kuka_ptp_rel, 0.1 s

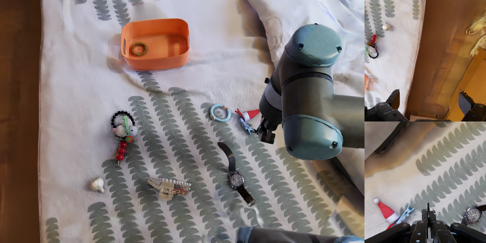R joints 61 -110 139 -119 -90 -80, 319 -288 111, -3 1 -100, -78 62 3, 6. L joints 72 -126 111 -103 -82 -14, 375 321 430, 48 1 -88, 1 100 2, 88. Camera 144 3 760, 39 -17 -91, -39 -92 0

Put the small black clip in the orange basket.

R: PTP_REL {A1 2.11, A2 2.27, A3 -3.66, A4 1.41, A5 0.00, A6 2.49}
R: GRIP(0.0)
L: GRIP(87.6)
